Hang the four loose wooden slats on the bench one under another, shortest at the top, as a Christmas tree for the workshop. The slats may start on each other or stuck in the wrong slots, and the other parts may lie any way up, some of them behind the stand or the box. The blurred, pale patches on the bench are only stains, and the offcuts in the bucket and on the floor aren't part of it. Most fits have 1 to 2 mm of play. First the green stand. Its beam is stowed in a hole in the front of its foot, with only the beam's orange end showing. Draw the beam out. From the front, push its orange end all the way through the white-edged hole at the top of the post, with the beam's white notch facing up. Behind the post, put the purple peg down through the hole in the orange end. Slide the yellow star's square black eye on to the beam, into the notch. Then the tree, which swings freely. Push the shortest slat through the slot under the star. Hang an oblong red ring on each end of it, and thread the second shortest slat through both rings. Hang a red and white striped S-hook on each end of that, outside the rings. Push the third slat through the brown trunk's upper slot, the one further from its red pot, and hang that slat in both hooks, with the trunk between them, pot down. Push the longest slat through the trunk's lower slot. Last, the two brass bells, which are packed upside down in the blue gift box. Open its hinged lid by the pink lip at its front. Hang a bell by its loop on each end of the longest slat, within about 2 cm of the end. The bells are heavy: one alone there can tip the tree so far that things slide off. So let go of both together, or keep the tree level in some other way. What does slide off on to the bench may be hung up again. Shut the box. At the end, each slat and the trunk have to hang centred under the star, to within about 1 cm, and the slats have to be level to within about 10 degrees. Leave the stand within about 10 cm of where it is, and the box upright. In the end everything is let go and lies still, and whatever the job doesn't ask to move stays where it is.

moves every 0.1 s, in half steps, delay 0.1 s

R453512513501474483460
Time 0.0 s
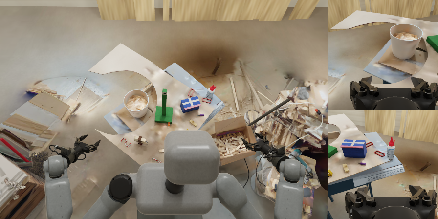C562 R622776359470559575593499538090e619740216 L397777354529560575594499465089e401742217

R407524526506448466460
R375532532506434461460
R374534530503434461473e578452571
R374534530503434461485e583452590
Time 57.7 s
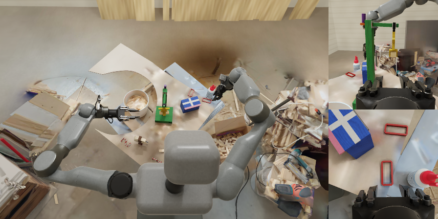C562 R587809443473596508529500596050e610700353 L461768388597524510511500401039e372724298

hold
R494522500
R488542502503500500500
R486550502
R484544500
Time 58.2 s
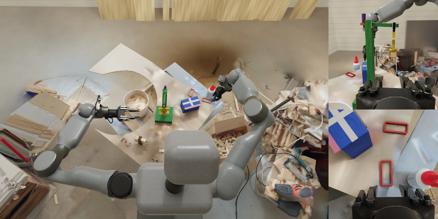C562 R586816443473596509530499596050e609702354 L461768388597524510511500401039e372724298

R487538503
R487532503503502500500
R491518502
R496506498
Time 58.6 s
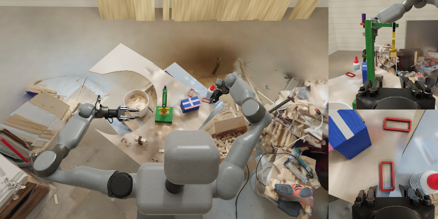C562 R584822444473596510530498595050e608705355 L461768388597524510511500401039e372724298

R501500502500500500460
R501500502500500500460
R500500500500500500461
R500500500500500500470
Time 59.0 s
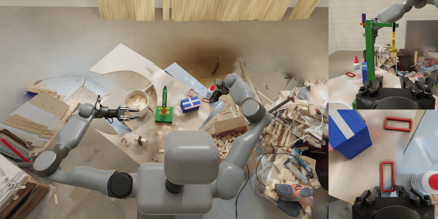C562 R584822444473596511530498595031e609705355 L461768388597524510511500401039e372724298

R500500500500500500470
R500500500500500500470
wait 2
R499472496501496502490
R498442491504492502490
R499416477512480505490
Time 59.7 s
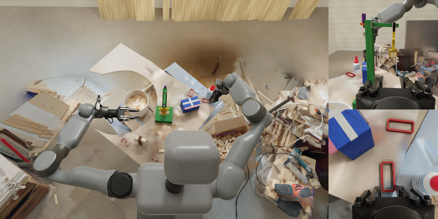C562 R583817443472595510527498596031e612702351 L461768388597524510511500401039e372724298

R499410459519470507490
R497410437530460511490e596452396
R490410425537450513490e607470376
R473422421544448518490
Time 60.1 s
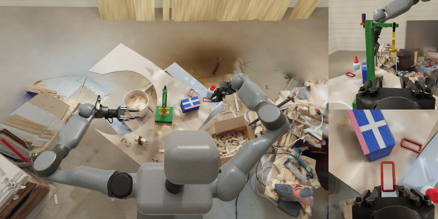C562 R581801432462591518498479598032e624694336 L461768388597524510511500401039e372724298

R465432427547448518490
R457456427551450517490
R452468433554452518490
R441478427554450518490 L540520479476508499508
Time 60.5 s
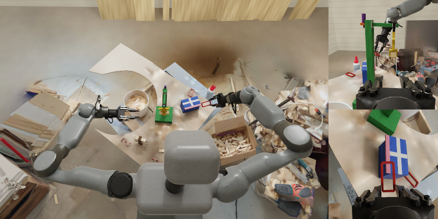C562 R572790419444576532467444576032e641699314 L461768388597524510511500401039e372724300

R439480431554452518490 L580540459452514499508
R428482430552450519490 L606554445442520496506
R420482429551448517490 L603556445442520496500
R409488425548446514490 L601556446443520498500
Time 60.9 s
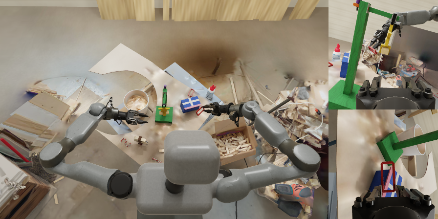C562 R557786406424556533453417531031e648711302 L480775379597522490499464407047e376726312

R402492420547446513490 L598554449443518498500
R397496417547444513490 L598556449443518498500
R397498417549442511490 L598558449443518498500
R397498417547442510490 L558538470466510500500
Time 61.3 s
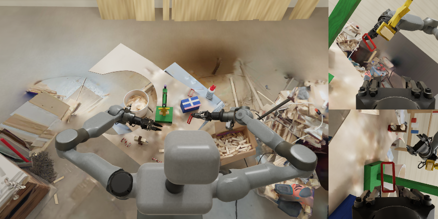C562 R538783391409538517459411480031e647714307 L500784369595512471487430429047e384729328

R394498417547442510490 L515518490490502501500e519488529
R391496417547440510490 L497502505e507476512
R392496415548440507490 L498504501
R434500449527464504490
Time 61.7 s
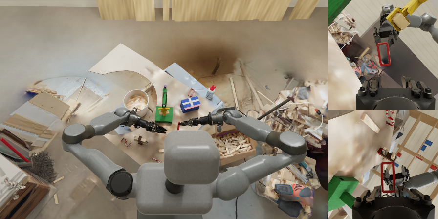C562 R517781375405530491482425436031e642712320 L502786367595510469486427433047e388729334

R475502479506488500490
R499506498
hold
hold
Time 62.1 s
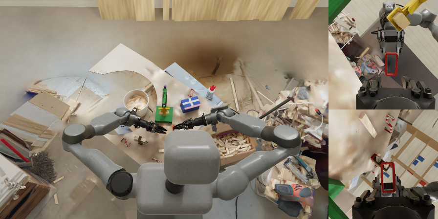C562 R514781373406530487486427434031e638711326 L502787367595510469486427433047e389729335

hold
L519502495500502500500
L538504486500504500500
L546504483500506500500
L543502482
L535500486e518490521
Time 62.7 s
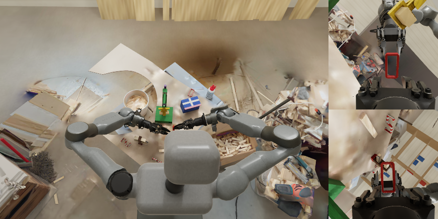C562 R514781373406530487486427434031e638711326 L509788365594511467485427433047e391729338

L531500484e517488520
L515504490501502502460
L505502493500502500460
L500500497500502500464
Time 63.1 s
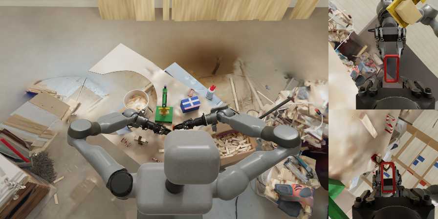C562 R514781373406530487486426434031e638711326 L513788364594511467484428433031e393728340

L500500497500502500469
L500500497500500500469
L500500497500500500469
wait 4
R500498500500500500514
R500498500500500500514
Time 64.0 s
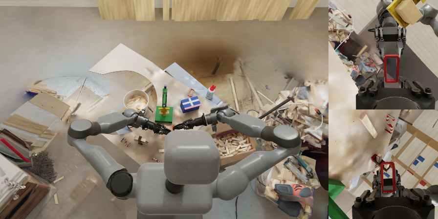C562 R514781372406530487486426434032e638711326 L513788364594511467484428433031e393728340

R500500500501500502512
hold
hold
hold
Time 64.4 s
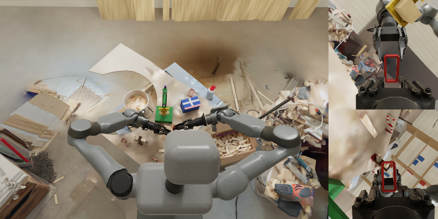C562 R514781372406530487486427433044e639711325 L513788363594511466484428433031e393728340

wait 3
R529490507
R557482512499502498500
R567486543498512488506
R561494561499520483506
R552502590497530474505 L451488510525508502490
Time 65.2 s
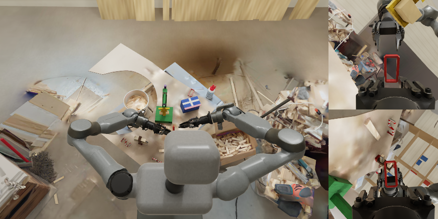C562 R525780378407536491477427436048e641709320 L513788363594511466484428433031e392726339

R544510609493538467500 L402478517552516506490e465448461
R539512621493540461500 L387466540564516504490e460444452
R536516624494540458500 L397468542564516501490
R533518624494540458500 L421466564560512497490
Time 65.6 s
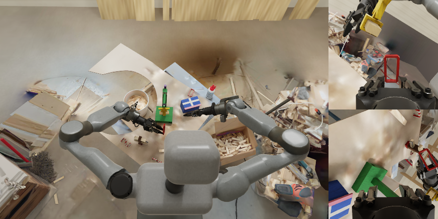C562 R535784402421560515441434454050e639702321 L493784368588528463476460412031e388720333

R530518623492542457500e432414565 L440460581557508494490
R530520623491542455500e409406579 L473456598551502489490
R533522624491540452500 L492452609545498486490
R530526623491540455500 L501472567526498491490
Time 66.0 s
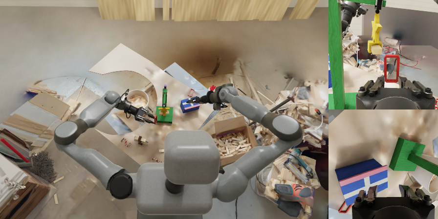C562 R543789428451581531413454482050e624690334 L486776386590534472471496404031e386717331

R528530620491542455500 L501492523509498498490
R524550613490546456500
R516562609491550458500
R508584597492556462500
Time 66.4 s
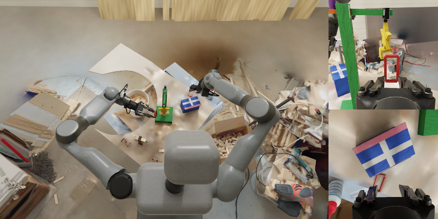C562 R551797452488593535404481518050e599686351 L486775389590534474472500404031e387717333

R503596591493560464500
R494568549495532478500
R482530515498506494500e465538521
R496502501e503510503
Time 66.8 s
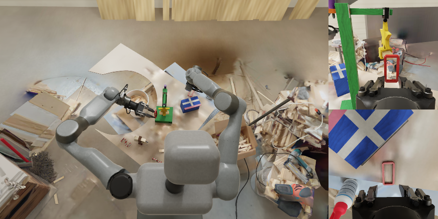C562 R551809463512594532410497543050e578695363 L486775389590534474472500404031e387717333

hold
hold
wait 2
R501520507500498497500
R502540514
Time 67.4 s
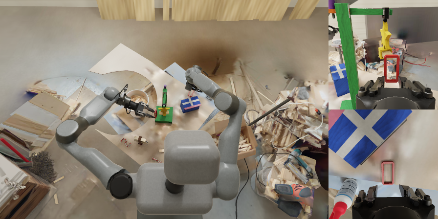C562 R552809464512594533410496543050e578698364 L486775389590534474472500404031e387717333

R502550514
R506546513500498497500e502548512
R506538513e506544510
R499534508
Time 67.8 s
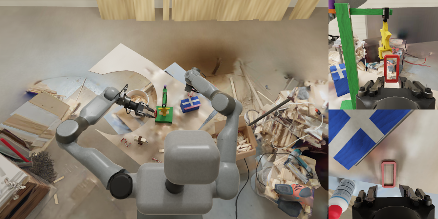C562 R552818467513593533409498542050e577704366 L486775389590534474472500404031e387717333

R502520506498500501460
R500506503500500500460
R497500503501500502460
R496498501501500502470
